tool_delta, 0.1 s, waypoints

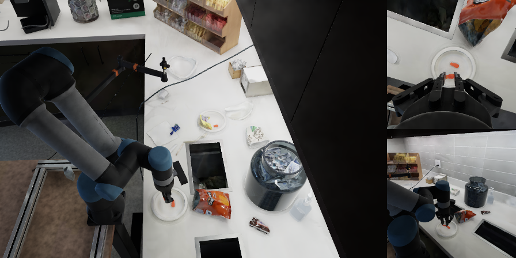R -102 1065 522, 0 100 0, 40 0 -92, 24. Camera 1128, 1 77 64, 100 -1 0

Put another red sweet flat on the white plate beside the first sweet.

R493509534500500502477
